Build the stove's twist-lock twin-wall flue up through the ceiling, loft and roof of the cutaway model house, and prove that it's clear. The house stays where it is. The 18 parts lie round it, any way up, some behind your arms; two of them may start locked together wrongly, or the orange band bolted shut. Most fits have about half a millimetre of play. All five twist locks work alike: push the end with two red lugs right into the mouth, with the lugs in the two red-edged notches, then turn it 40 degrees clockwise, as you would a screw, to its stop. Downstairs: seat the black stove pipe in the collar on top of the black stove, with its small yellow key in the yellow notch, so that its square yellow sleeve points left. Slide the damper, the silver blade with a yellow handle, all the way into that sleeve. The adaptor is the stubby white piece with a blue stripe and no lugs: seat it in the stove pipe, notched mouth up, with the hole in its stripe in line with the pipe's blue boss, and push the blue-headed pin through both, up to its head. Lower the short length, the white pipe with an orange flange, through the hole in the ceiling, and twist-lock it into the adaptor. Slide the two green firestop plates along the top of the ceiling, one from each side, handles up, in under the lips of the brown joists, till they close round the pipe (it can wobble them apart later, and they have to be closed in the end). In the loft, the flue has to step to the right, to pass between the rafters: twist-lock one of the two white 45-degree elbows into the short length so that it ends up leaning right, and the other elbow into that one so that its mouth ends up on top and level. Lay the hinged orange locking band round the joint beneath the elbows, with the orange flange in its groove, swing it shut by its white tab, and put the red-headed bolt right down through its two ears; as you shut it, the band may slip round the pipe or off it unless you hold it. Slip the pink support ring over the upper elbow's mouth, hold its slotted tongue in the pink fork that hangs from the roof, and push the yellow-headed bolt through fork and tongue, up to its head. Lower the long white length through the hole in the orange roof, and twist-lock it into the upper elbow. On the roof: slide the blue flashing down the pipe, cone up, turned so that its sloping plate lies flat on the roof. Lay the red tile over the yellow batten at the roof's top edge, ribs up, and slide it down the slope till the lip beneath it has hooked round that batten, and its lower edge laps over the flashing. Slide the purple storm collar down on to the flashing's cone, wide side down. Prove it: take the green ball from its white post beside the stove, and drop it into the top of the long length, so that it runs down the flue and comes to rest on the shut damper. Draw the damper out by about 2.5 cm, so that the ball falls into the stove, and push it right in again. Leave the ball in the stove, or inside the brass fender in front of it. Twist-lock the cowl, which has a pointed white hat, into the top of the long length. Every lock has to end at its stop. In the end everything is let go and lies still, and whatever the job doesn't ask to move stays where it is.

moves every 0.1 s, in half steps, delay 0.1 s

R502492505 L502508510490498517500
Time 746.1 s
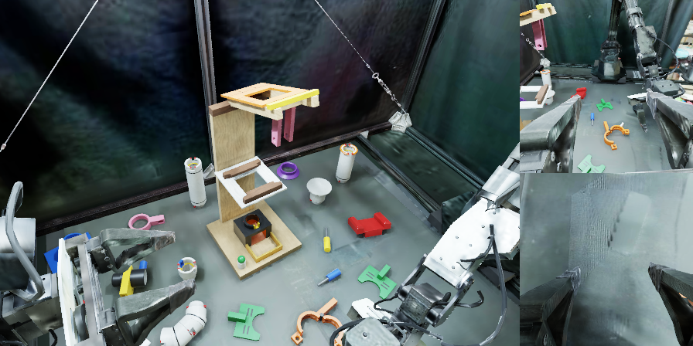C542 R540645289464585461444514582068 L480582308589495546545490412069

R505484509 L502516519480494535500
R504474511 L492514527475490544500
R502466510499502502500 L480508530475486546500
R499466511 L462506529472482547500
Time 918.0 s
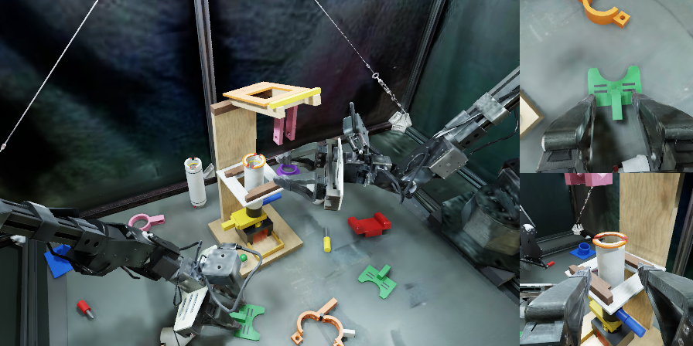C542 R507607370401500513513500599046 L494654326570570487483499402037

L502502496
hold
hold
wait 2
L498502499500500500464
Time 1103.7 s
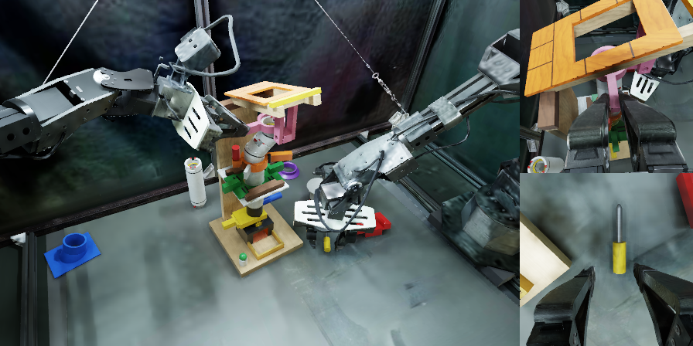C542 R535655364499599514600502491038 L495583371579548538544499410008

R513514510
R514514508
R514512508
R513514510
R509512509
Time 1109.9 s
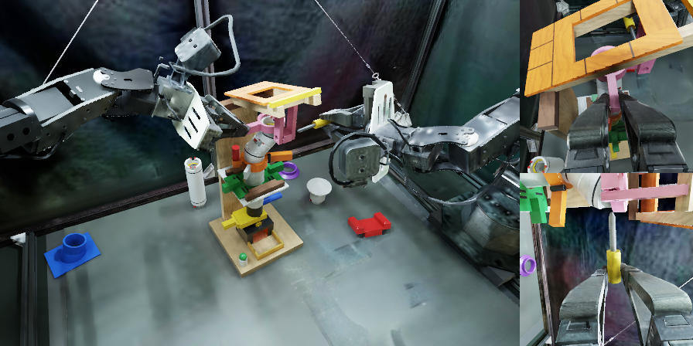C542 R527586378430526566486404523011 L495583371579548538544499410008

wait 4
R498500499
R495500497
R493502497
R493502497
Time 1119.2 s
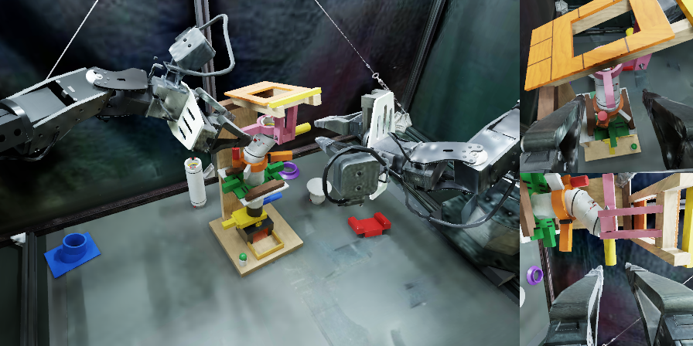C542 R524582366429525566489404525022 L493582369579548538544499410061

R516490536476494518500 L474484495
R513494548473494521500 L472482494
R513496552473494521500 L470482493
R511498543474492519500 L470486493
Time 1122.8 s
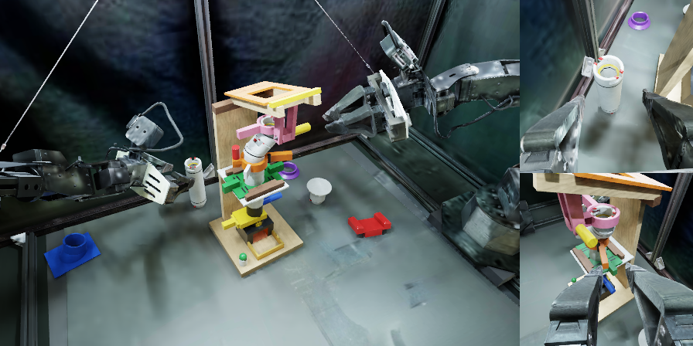C542 R528587378405531499499499600022 L460626390555549568577501436061

hold
hold
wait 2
L511510514500502500500
L518516524500506500500
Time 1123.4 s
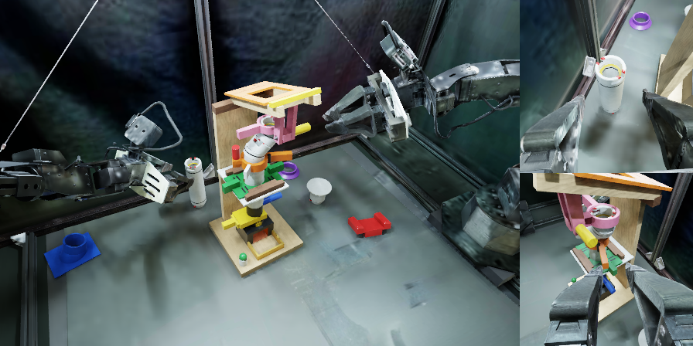C542 R528587378405531499499499600022 L460627391555549568577501437061

L520520523
L523516517
L521514516500504500500
L520510514
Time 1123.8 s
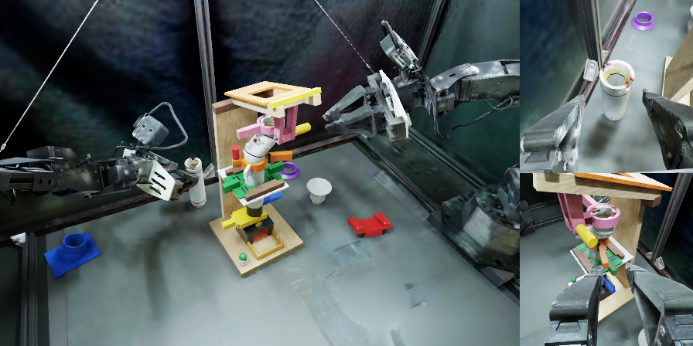C542 R528587378405531499499499600022 L462630396556549567576500436061

L518508508
L517506506
L519508507
L519506507
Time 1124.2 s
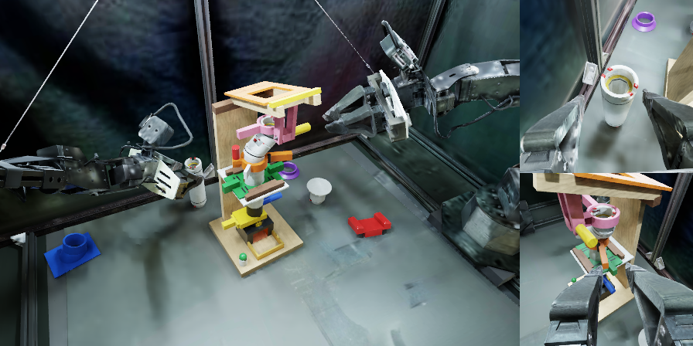C542 R528587378405531499499499600022 L464631398557549566576499435061

L517506506
L510506502
L509500500
L508500497
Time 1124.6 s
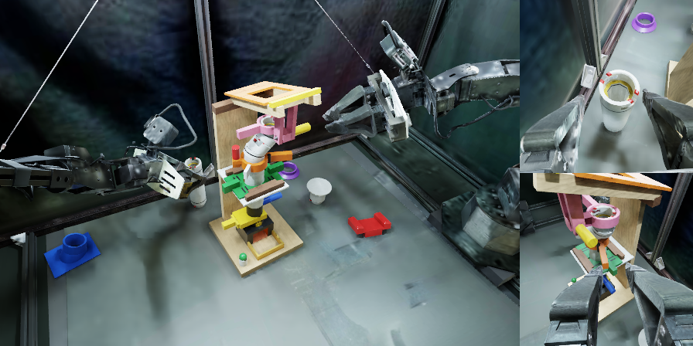C542 R528586378405531499499499600022 L465632399557549566576499435061

L505498498
L505498498
L508498497
L505498498
L505498498
hold
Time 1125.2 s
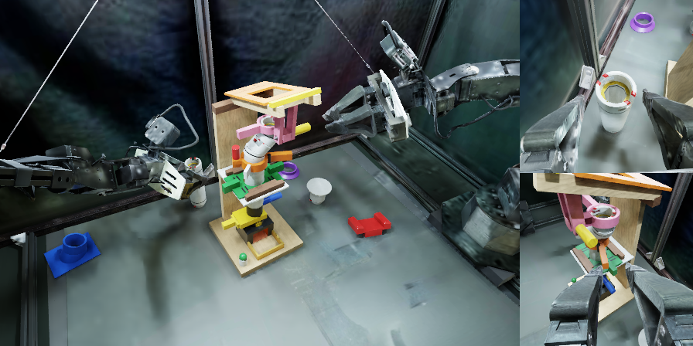C542 R528586378405531499499499600022 L466632398557549566575500434061

hold
hold
L500500500500502500460
L500498500500502500460
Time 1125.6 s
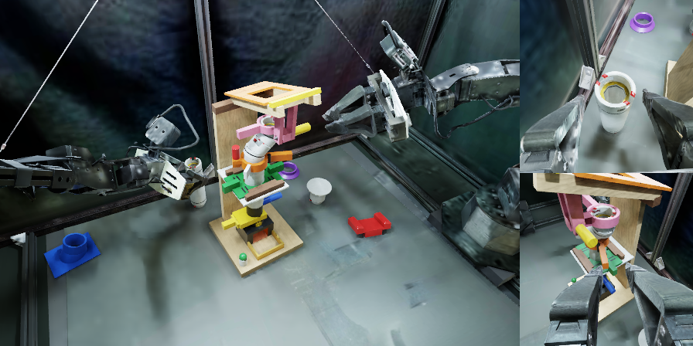C542 R528586378405531499499499600022 L466632398557549566575500434049

L499498502500500500460
L500500500498500499465
L500498500498500499465
L499498502500500500465
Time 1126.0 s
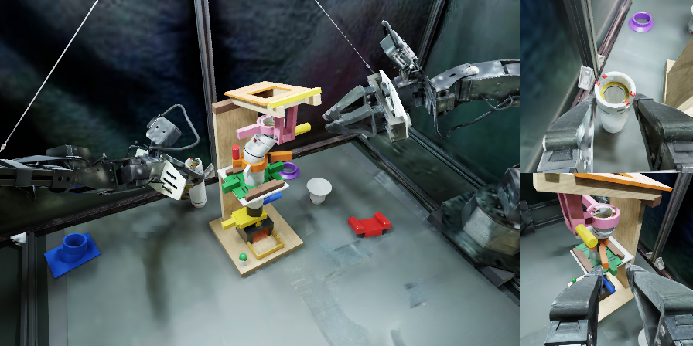C542 R528586378405531499499499600022 L466632398558549565575500434035

hold
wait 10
L500476500
L501452503502498501490
L504410511514492502490
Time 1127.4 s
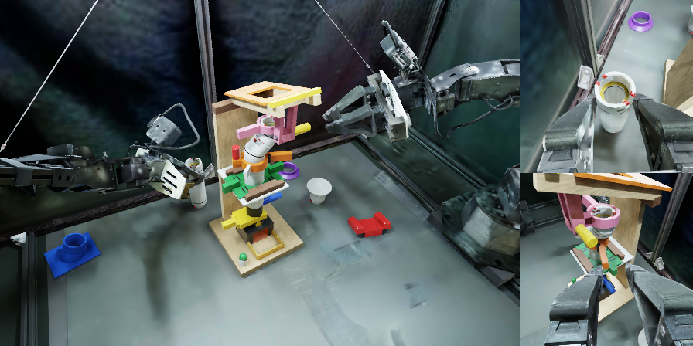C542 R528586378405531499499499600022 L466631398557550565575499434035

L513374515526490505490
L520366509529488504490
L522372501527488504490
L515388496521488503490
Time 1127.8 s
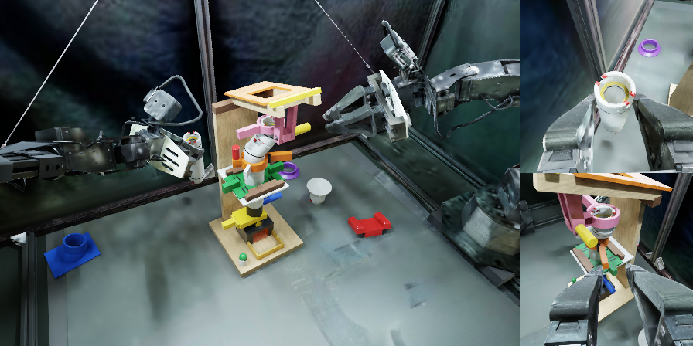C542 R528586378405531499499499600022 L468612401550542575580511441035

L511396494519490502490
L508410493515492500490
L506420492513492500490
L508432488512494499490
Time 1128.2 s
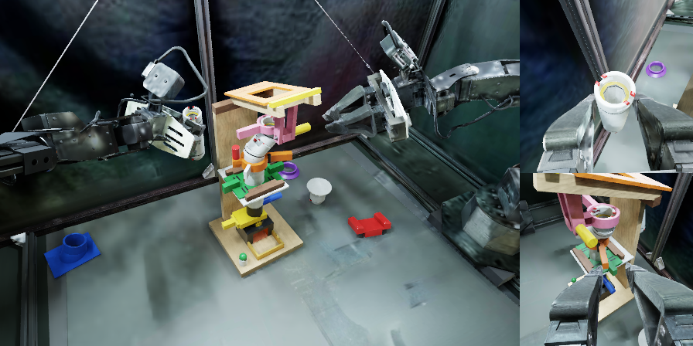C542 R528586378405531499499499600022 L469598400545536582583518446035

L508436488510494498490
L508440488510494498490
L505442489509494500490
L506440487510494498490
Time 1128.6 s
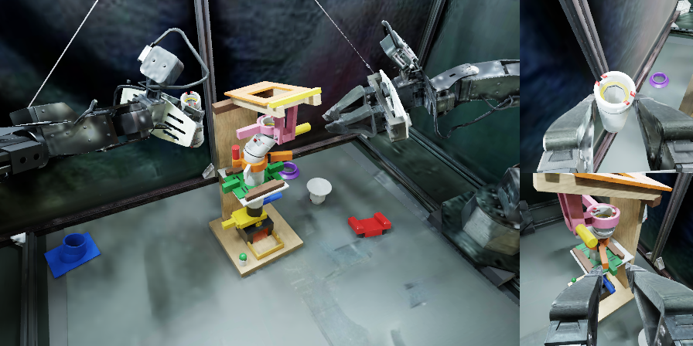C542 R528586378405531499499499600022 L469589398542533585585519451035

L506438487510496498490
L508436488508494497490
L508434493507492499490
L511434496505492498490
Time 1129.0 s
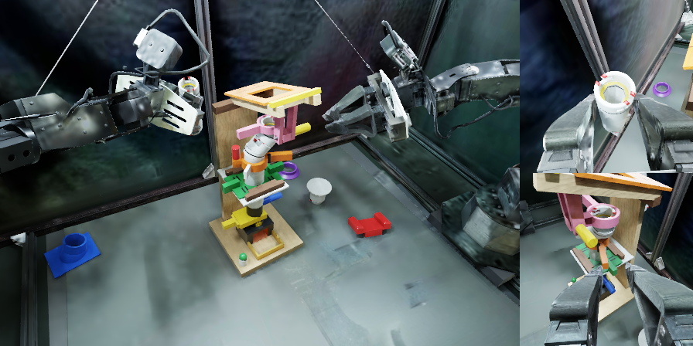C542 R528586378405531499499499600022 L470581397538529588587521455035

L512434499503490497490
L513436506503490495490
L514440508504490495490
L516446509503492497490
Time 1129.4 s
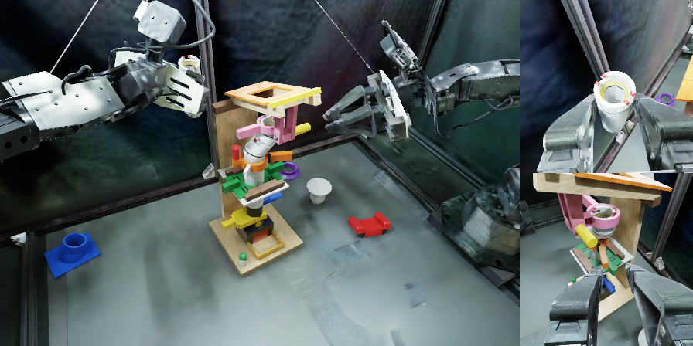C542 R528586378405531499499499600022 L471570398533527591590520461035

L517456512501492498490
L519464511499494497490
L522466510498494499490
L523466508498494499490
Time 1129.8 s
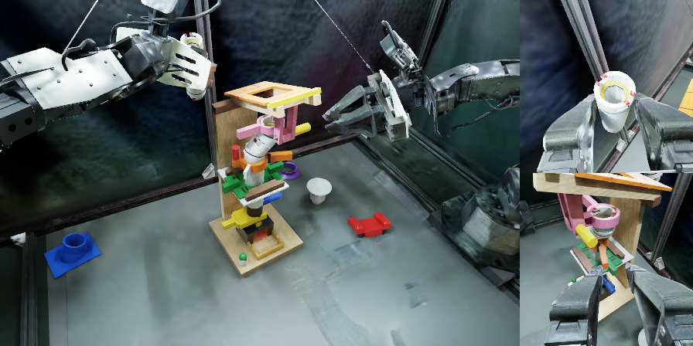C542 R528586378405531499499499600022 L473562400529526592592519466035

L525466507496496498490
L528464506496496498490
L531462505495496497490
L538460500493496497490
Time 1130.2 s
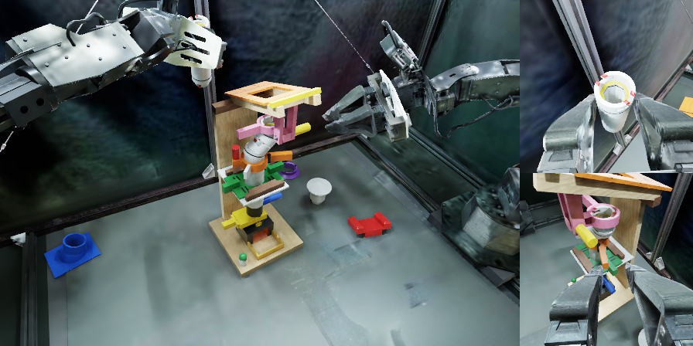C542 R528586378405531499499499600022 L476556401526528592594516469035

L541460497491498496490
L546462490490500498490
L551460486488502497490
L560460475485506495490
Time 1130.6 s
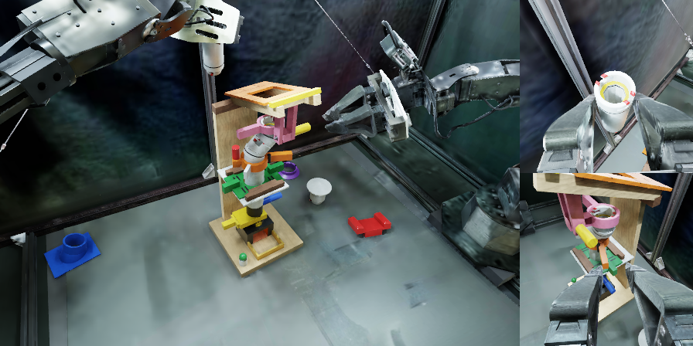C542 R528586378405531499499499600022 L483549399526533591594512469035

L566458467484508497490
L568462458484512497490
L568468452484514497490
L556476455486514498490
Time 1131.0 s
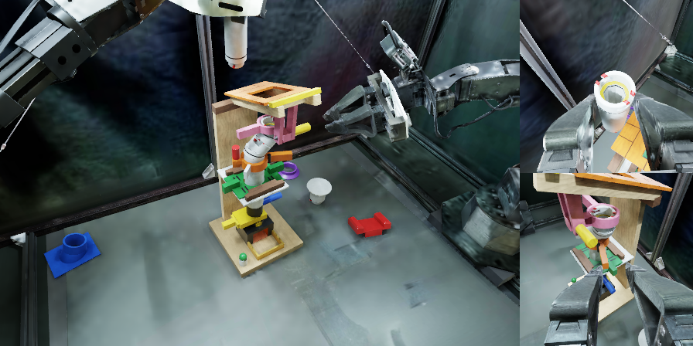C542 R528586378405531499499499600022 L494542393532542585592506462035

L550480457487514499490
L542484462489514499490
L538486465491514500490
L534486465493512501490
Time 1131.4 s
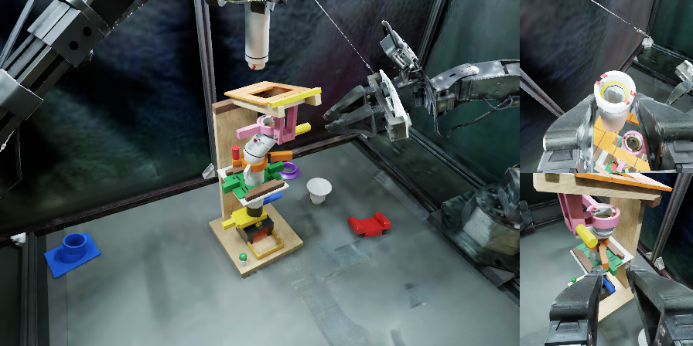C542 R528586378405531499499499600022 L501539386540548578589502454035

L533492467493512501490
L529492471495510502490
L522494475497510503490
L514496484
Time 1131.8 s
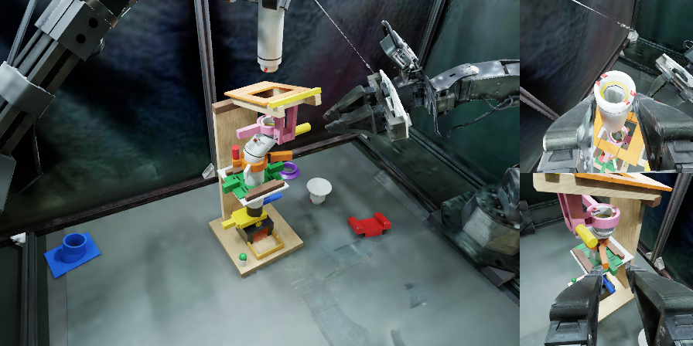C542 R528586378405531499499499600022 L506537381545551573585501448035

L510500493
L506502501
L504500500
L502502501
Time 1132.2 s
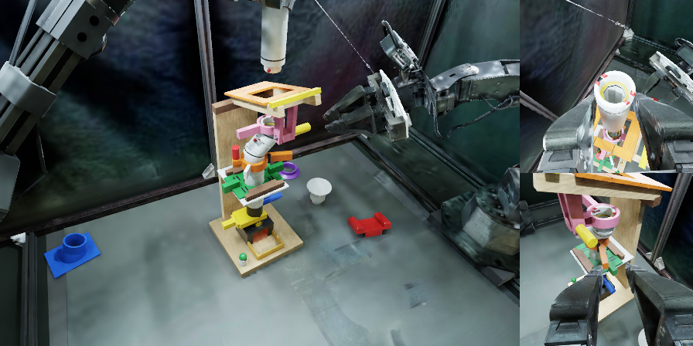C542 R528586378405531499499499600022 L506536380545552573585500447035

hold
hold
hold
hold
hold
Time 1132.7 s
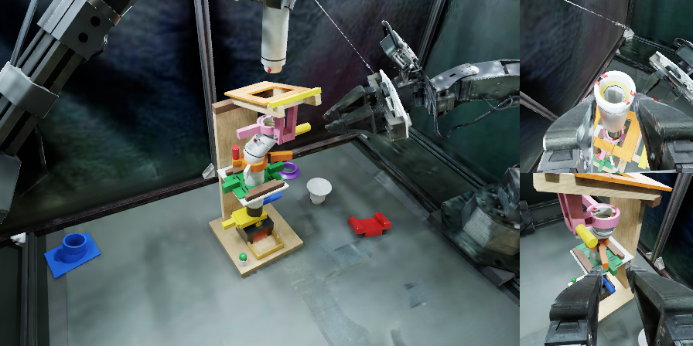C542 R528586378405531499499499600022 L507536379545551573585501447035

L502504501
hold
L501504503
hold
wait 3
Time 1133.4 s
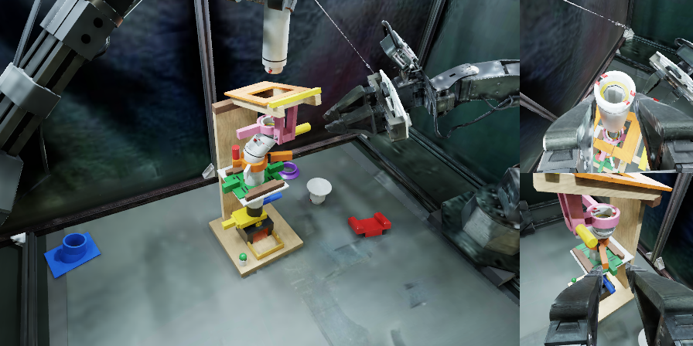C542 R528586378405531499499499600022 L507537380545551573585501447035

L499516497
L499534497
L496532494
L493522490
L493518490
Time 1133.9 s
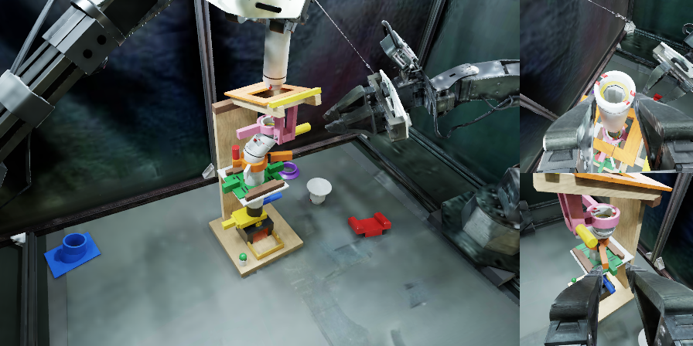C542 R528586378405531499499499600022 L508546380544553572584502446035

L493518492
L493518492
L494520493
L494518493
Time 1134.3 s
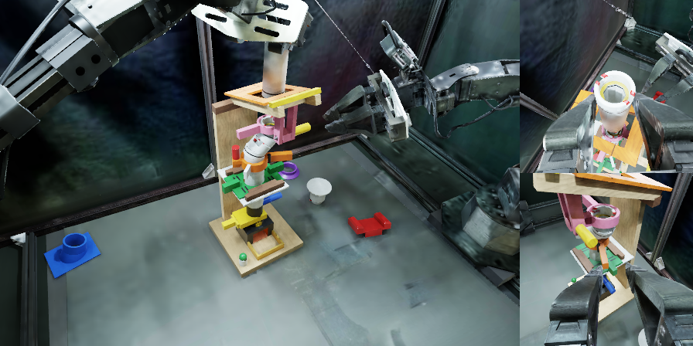C542 R528586378405531499499499600022 L507552380544553572584502446035

L494514493
L494506493
L492496494
L494494493
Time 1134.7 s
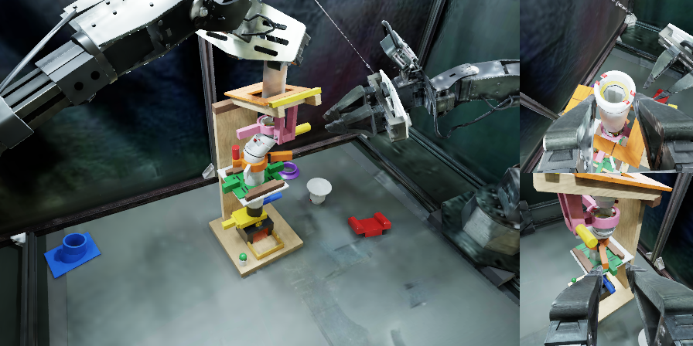C542 R528586378405531499499499600022 L507557380544553572584502446035

L494496495
L494498493
L494498495
L495496496
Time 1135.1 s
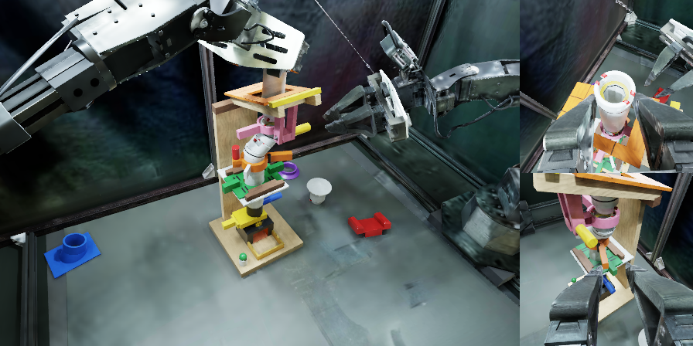C542 R528586378405531499499499600022 L507559380545553572584502446035

L494490495
L494486495
L495484496
L495486496
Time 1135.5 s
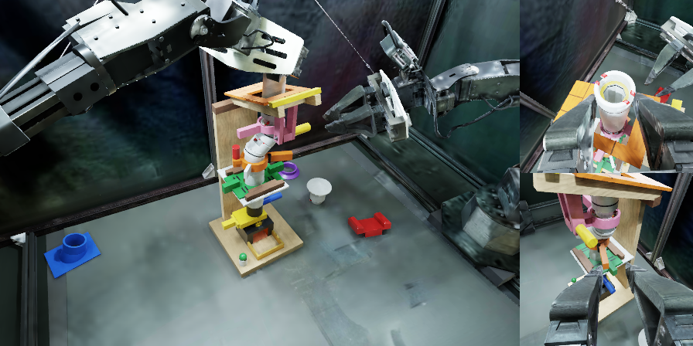C542 R528586378405531499499499600022 L507560380545553572584502446035

L494482495
L495486496
L497492497
hold
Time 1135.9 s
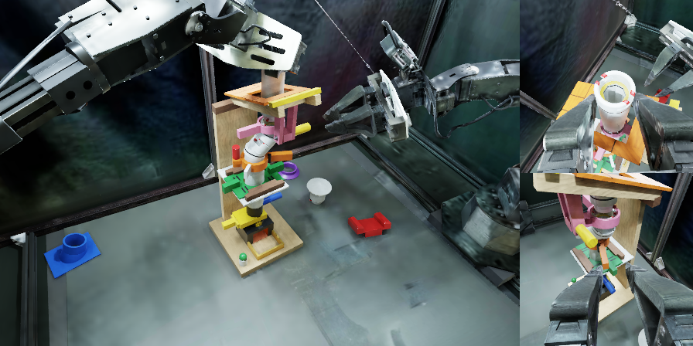C542 R528586378405531499499499600022 L506558379545551573585501447035

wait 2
L502502501
L499506502497502501490
L500506504
L500506504
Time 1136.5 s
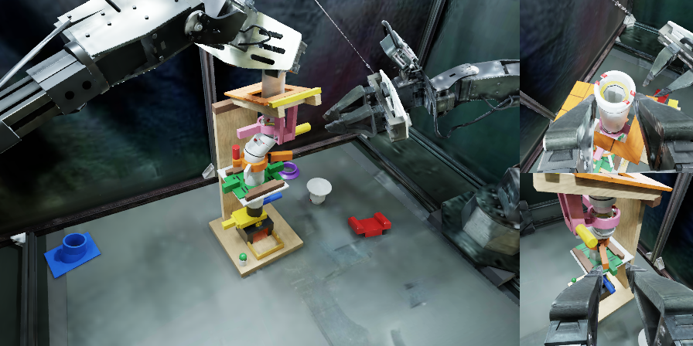C542 R528586378405531499499499600022 L507558379546552572584500446035

L497506505497502501490
L496510509
L495508511
L495506511
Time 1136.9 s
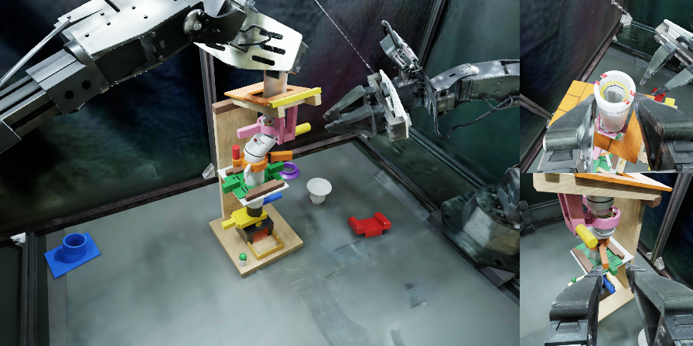C542 R528586378405531499499499600022 L507558379547552571584499445035

L496506509
L495506511
L496506509
L496506509
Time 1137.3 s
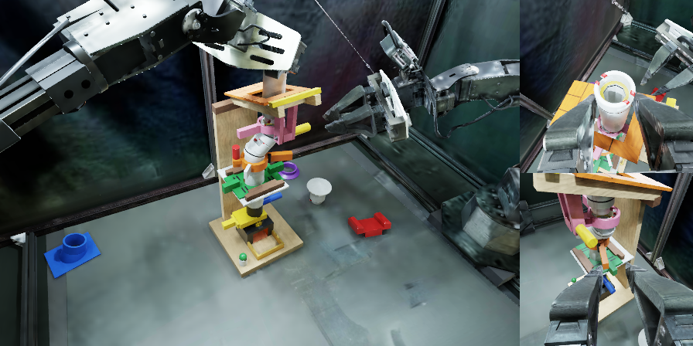C542 R528586378405531499499499600022 L507558379547552571584500445035

L499506506
L503504503
L504504502
hold
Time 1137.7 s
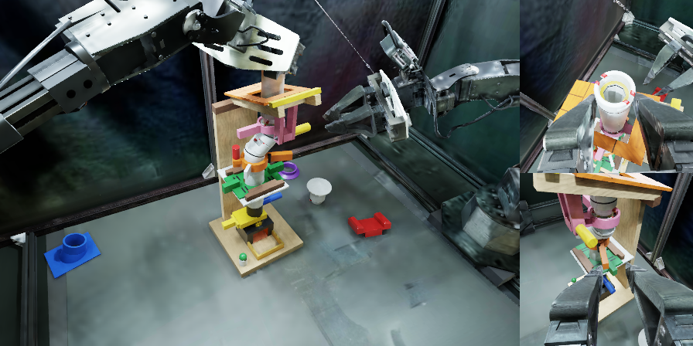C542 R528586378405531499499499600022 L507559380546553571584500445035

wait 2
L500502500498502499490
hold
L498504504496502498490
L497504503
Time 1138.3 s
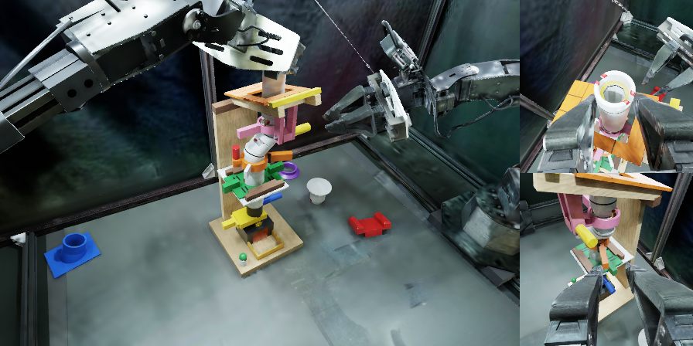C542 R528586378405531499499499600022 L507559380547553570583499445035

L497506503498502499490
L497506501498504499490
L499510502
L498512499
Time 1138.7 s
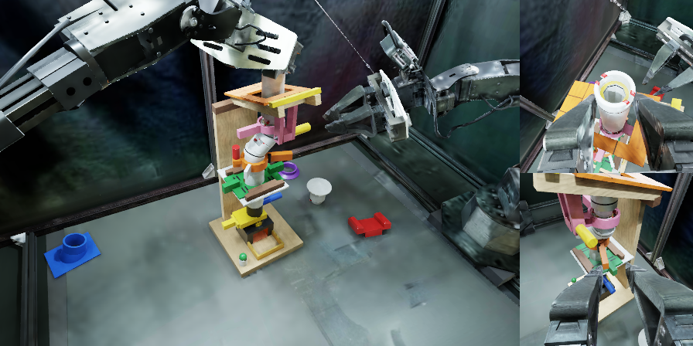C542 R528586378405531499499499600022 L507559380549553569582498443035

L499512497
L499510497
L497506497
L499504497
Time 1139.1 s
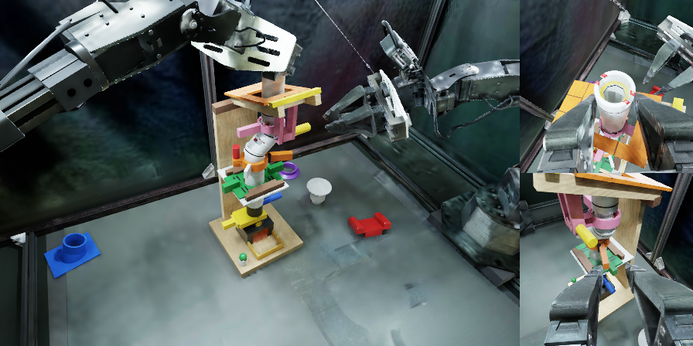C542 R528586378405531499499499600022 L507560380549554569582498443035

L497504497
L497504497
L500502496
L498496499
L498496499
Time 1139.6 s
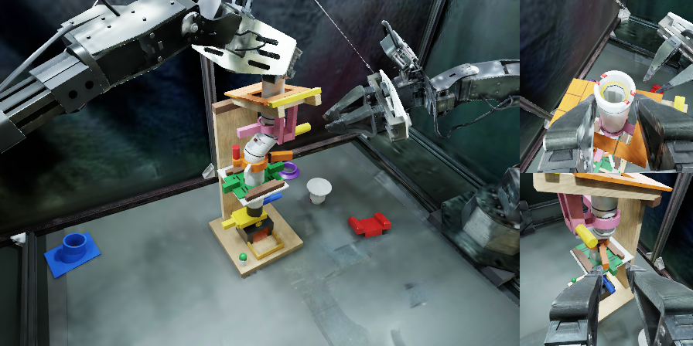C542 R528586378405531499499499600022 L507562380549554568582498443035

L498496499
L496496498
hold
L500496500
hold
L499496502
L497502501498504499490
L497506503497508497490
L496508505497506497490
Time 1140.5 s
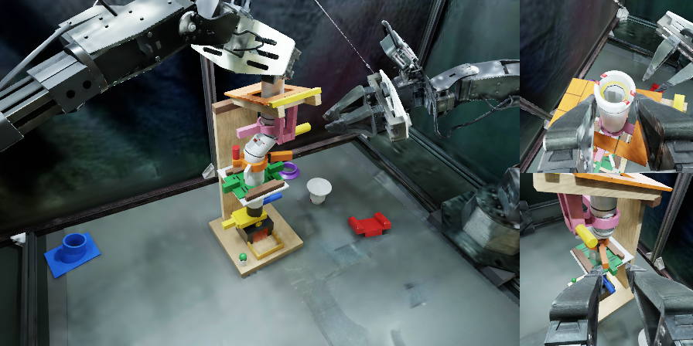C542 R528586378405531499499499600022 L506562380551554567581497441035

L497506503
L502506501
hold
hold
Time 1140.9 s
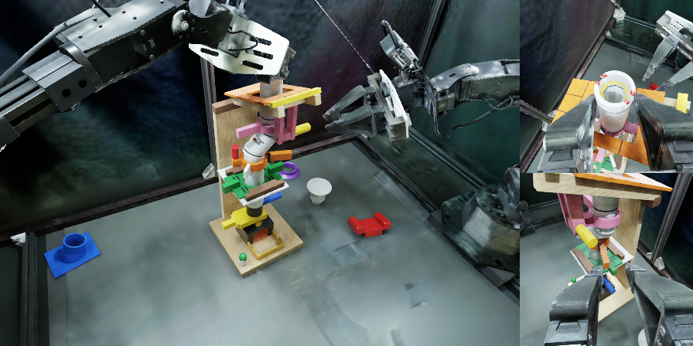C542 R528586378405531499499499600022 L506562381552554566580496440035

hold
hold
L501504498
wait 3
L502500496500514500490
L503500495503528499490
L498500495503536497490
L498500495502536496490
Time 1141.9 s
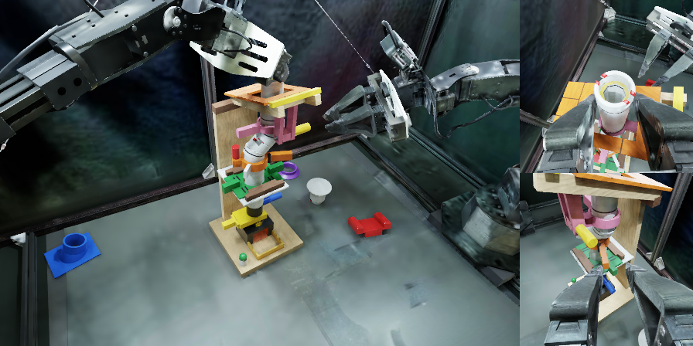C542 R528586378405531499499499600022 L507562380561553559570499429035

L501500494500538496490
L502502490500538496490
L504502495498538495490
L505504498495540496490
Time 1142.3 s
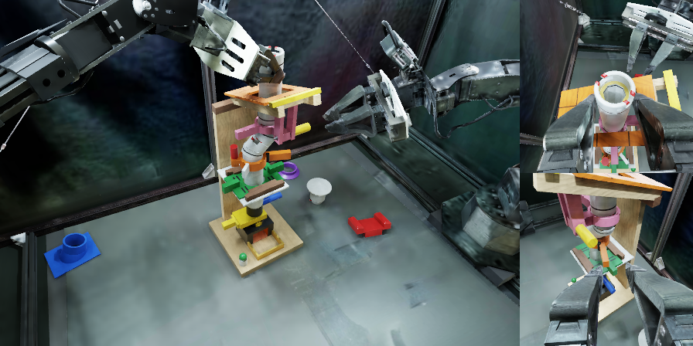C542 R528586378405531499499499600022 L506562378574551544551501414035

L506504501495540497490
L506504501495540497490
L504506500495540497490
L503502499495542496490
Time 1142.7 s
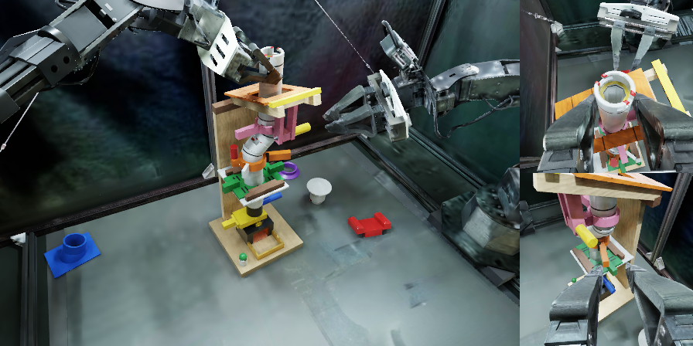C542 R528586378405531499499499600022 L506562378582551525529500404035

L503502497495528497490
L504502500495512497490
L506504501
L506504501
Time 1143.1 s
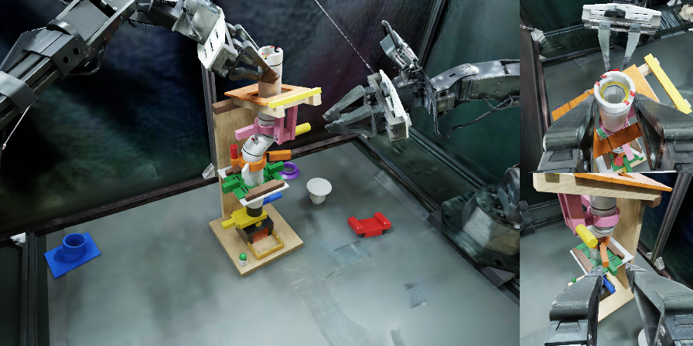C542 R528586378405531499499499600022 L506562378585551516519499402035

L504504500
L506504501
L507504499
L505504498
